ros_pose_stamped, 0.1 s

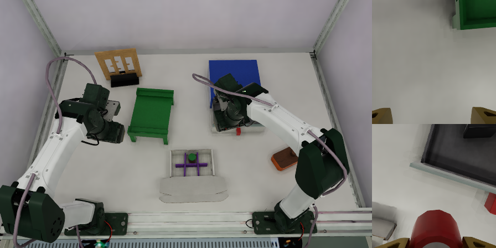R 301 -125 126, 23 10 -97, 29 -96 -3, 29. L 250 256 153, 26 -5 -97, -17 -98 0, 47. Camera -168 6 954, 50 0 -87, -1 -100 -1
right_pose: {position: {x: 0.3007, y: -0.1247, z: 0.1256}, orientation: {x: -0.982, y: -0.144, z: -0.120, w: 0.034}}
right_gripper: {position: 0.0290}
left_pose: {position: {x: 0.2498, y: 0.2564, z: 0.1534}, orientation: {x: 0.988, y: -0.086, z: 0.131, w: 0.014}}
left_gripper: {position: 0.0472}

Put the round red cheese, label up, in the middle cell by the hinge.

right_pose: {position: {x: 0.2733, y: -0.1118, z: 0.1348}, orientation: {x: -0.986, y: -0.092, z: -0.138, w: 0.014}}
right_gripper: {position: 0.0227}
left_pose: {position: {x: 0.2497, y: 0.2562, z: 0.1534}, orientation: {x: 0.987, y: -0.087, z: 0.131, w: 0.014}}
left_gripper: {position: 0.0477}
